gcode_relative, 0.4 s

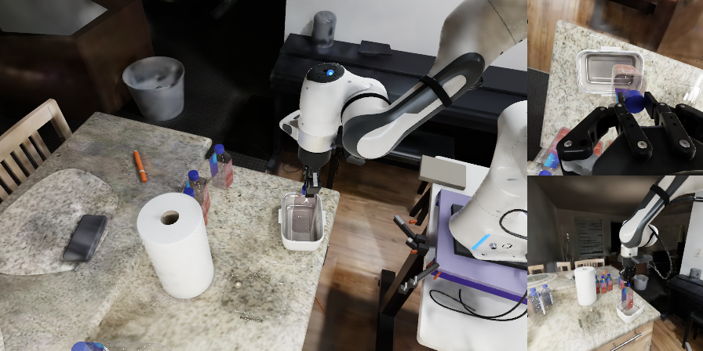R 477 107 235, 0 0 -100, -28 96 0, 33. Camera 430 726 958, 18 -65 -74, -96 -27 1

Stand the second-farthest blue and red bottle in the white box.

G91 G1 X-0.2 Y0.0 Z-30.5 A0.0 B0.0 C0.0 S0.1
